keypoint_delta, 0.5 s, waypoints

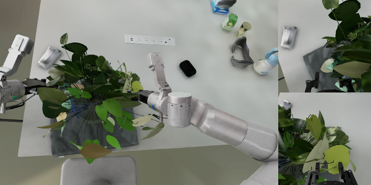R 114 653 265, -31 82 49, 94 20 26, 43. L -199 655 277, 35 79 51, 93 -20 -32, 43. Camera 860, 17 91 37, 98 -19 0

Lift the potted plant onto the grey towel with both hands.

R508497502494497500502500502 L494496503502500499494500502
